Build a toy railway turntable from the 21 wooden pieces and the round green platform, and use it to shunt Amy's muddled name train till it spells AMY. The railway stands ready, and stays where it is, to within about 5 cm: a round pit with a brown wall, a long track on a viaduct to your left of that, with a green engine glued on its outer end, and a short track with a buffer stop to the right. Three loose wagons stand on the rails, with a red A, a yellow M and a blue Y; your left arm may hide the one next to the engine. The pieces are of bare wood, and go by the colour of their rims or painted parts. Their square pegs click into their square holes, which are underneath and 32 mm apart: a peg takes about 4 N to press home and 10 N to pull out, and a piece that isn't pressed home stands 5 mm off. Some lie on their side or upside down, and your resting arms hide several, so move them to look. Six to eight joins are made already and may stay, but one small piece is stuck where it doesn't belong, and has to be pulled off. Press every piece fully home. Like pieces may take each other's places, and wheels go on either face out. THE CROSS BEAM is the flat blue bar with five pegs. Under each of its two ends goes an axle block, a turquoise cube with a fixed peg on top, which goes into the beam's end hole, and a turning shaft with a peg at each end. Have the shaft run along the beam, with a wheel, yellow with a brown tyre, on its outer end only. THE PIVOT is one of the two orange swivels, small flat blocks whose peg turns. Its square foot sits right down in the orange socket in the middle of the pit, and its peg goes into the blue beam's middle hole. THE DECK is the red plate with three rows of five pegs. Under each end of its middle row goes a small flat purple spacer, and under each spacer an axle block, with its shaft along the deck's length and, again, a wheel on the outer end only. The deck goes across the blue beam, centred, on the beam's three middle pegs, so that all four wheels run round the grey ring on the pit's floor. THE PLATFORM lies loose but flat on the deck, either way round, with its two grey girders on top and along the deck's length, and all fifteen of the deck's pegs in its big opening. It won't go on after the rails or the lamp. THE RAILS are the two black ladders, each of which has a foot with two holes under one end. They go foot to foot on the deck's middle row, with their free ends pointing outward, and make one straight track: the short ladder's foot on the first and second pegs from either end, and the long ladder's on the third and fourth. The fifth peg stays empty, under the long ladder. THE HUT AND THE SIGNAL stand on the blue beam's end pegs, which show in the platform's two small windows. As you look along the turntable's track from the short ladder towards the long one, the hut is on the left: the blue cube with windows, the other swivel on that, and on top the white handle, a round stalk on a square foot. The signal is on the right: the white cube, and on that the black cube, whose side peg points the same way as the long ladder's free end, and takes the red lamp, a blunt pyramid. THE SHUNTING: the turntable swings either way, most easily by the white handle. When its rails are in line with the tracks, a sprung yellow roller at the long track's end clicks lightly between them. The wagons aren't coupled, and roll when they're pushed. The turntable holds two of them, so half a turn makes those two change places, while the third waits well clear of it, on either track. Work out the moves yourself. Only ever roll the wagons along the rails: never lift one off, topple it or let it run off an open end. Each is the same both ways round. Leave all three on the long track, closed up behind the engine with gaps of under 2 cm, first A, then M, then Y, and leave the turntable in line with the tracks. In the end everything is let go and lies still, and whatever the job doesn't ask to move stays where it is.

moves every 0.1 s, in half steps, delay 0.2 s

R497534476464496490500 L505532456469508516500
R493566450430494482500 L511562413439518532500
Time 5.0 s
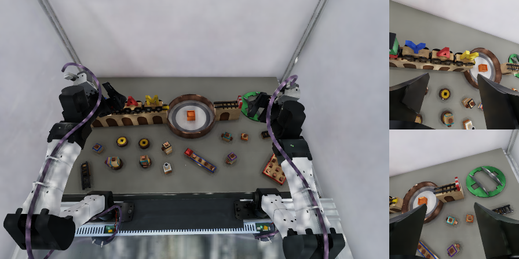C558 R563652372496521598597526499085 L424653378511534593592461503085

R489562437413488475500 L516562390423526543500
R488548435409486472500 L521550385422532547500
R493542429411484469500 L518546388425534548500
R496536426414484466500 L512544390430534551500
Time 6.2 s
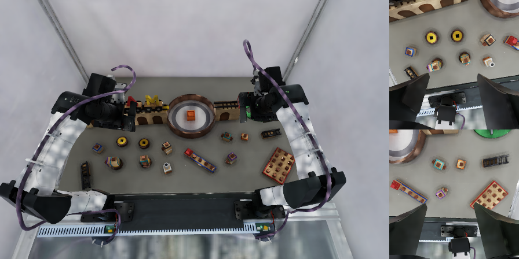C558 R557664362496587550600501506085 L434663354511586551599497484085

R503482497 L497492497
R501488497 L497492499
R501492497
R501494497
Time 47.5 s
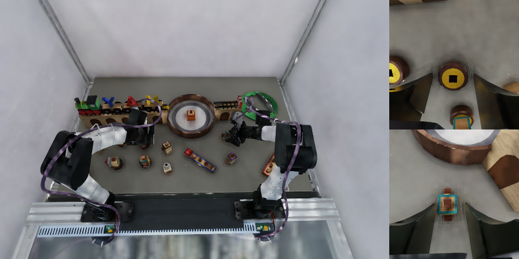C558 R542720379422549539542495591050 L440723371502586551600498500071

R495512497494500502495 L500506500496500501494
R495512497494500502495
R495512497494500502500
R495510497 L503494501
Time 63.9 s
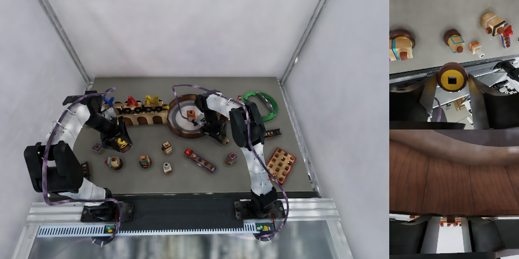C558 R536722374524596486550500587031 L431692348542590505588457520052

R452414479503542518490 L540408486568612504490
R415416463508572533490 L539410484566610505490
R381416447502596546490 L540416481564608505490
R360416439495608552490 L543418483566608505490
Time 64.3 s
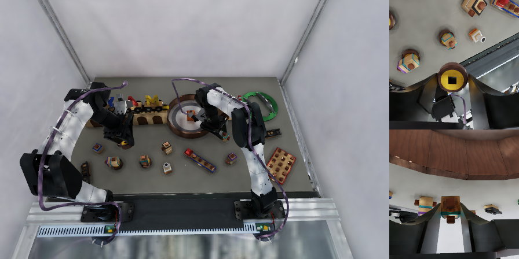C558 R533713374519597485559501581031 L438680348544589510584463460052

R348412434483612553490 L542420481568606504490
R343412432471614555490 L542418481570606503490
R343406432458612553490 L544418480572606503490
R348400434449610551490 L546418479572606503490
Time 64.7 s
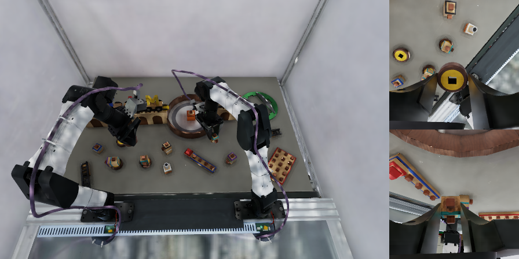C558 R517703366490598481588517544031 L445670345548587512552483416052

R355394432438604549490 L549420476574604502490
R361388430427600548490 L549420474576604502490
R369372434417592544490 L551418469578602501490
R374360437411586544490 L551416469580602500490
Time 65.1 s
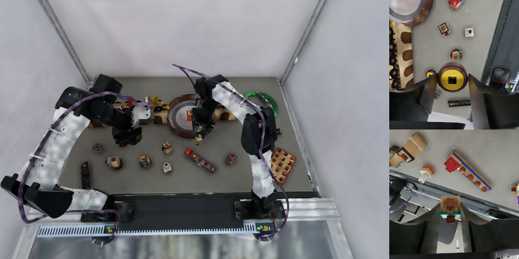C558 R500690357461588474592539491031 L452660342555583513504513401052

R386344435403578538490 L552416465581600498490
R396334430396570535490 L551418463581598498490
R418342431406552529490 L548422460580594496490
R436358436418538525490 L550420457580590494490
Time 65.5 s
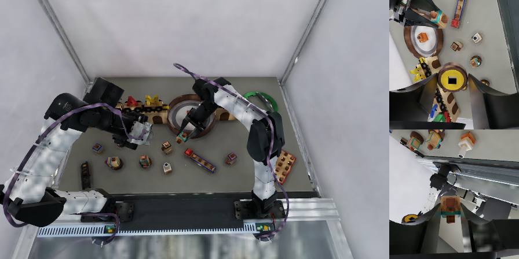C558 R485673348436569465573538443031 L460650336562578512459545420052

R459404456447520519490 L543428462572576490490
R475448474471508513490 L539430469563562489490
R484474488485500511490 L533452492545538488490
R487486492490498509490 L532472509528518489490
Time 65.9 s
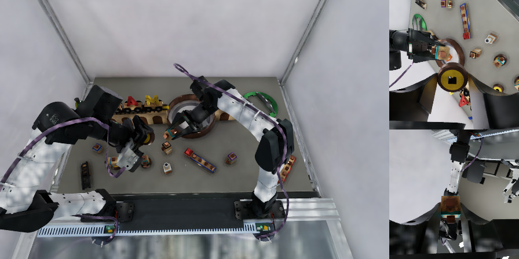C558 R479658341426554460559525423031 L466643328567573508435564459052

R487486492491496511490 L531488520518506490490
R487486492491496511490 L532498522512502492490
R487486492491496511490 L529506520508502493490
R487486492490496509490 L529508518507502496490
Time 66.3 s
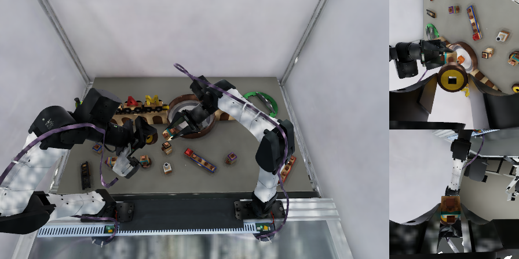C558 R479658341426554460559524423031 L469643328569572509433568469052

R489488493492498509490 L523502514506502494490
R490494495494498506490 L518494509508500493490
R493498498 L515486508508500493490
L514486506508500493490
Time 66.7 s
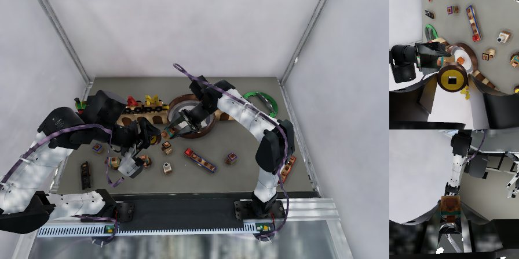C558 R478656340424550458559525423031 L470645329569572508433568469052

R500506500 L513486507506500494490
R500508500 L513486507506500494490
R501508502 L510488505505500494490
R501504502 L508492504
